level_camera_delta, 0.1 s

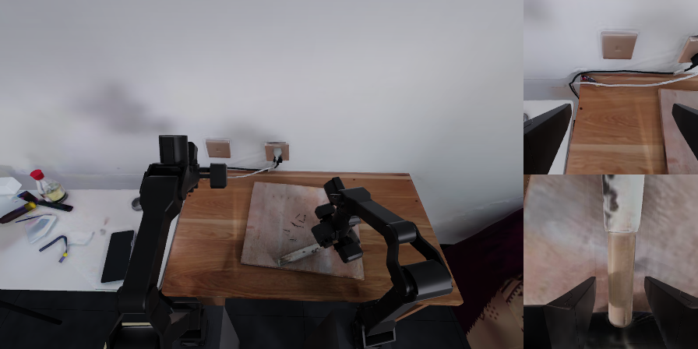R 231 799 373, 0 100 -1, -34 1 94, 42. L -179 562 470, 2 66 76, 100 -1 -2, 86. Camera 838, 0 77 63, 100 0 0

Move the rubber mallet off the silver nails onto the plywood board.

R500504500500500500458 L500500500
